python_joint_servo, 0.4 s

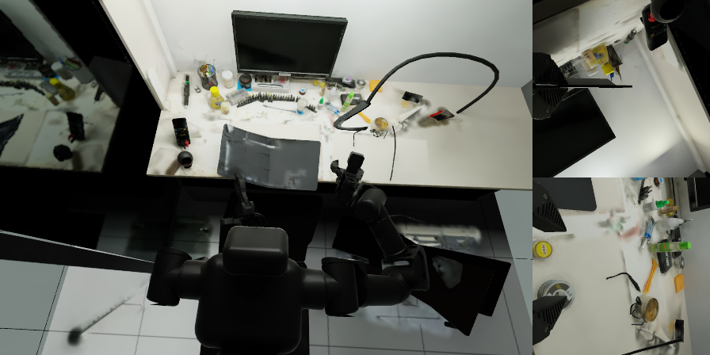R joints -1 -57 -2 -128 -101 40 -68, 498 -362 118, 72 -20 -67, -26 -96 0, 77. L joints -1 5 -54 -78 45 -76 26, 432 104 82, 95 27 18, -3 -49 87, 2. Camera -2 -25 1170, 37 1 -93, 5 -100 2
right.servo_j([-0.019, -0.994, -0.035, -2.230, -1.768, 0.694, -1.179])
right.gripper.move(0.077)
left.servo_j([-0.015, 0.080, -0.942, -1.355, 0.781, -1.319, 0.457])
left.gripper.move(0.002)

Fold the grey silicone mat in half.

right.gripper.move(0.078)
left.servo_j([0.055, 0.086, -0.787, -1.437, 0.314, -1.051, 0.682])
left.gripper.move(0.000)
